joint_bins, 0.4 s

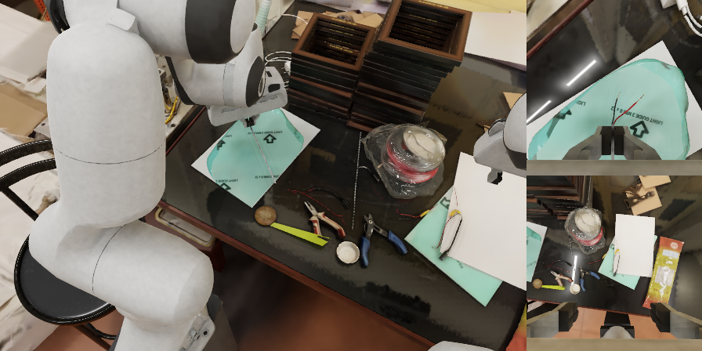R joints 0 -39 -1 -158 1 120 45, 333 -258 318, 1 2 -100, -1 -100 -2, 78. L joints -3 24 5 -135 -11 156 17, 498 285 63, -3 -5 -100, 65 -76 1, 3. Camera -98 22 833, 50 19 -85, 35 -94 0

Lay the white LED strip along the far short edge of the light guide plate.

128 128 128 128 128 128 128 254 126 152 135 170 117 113 79 0
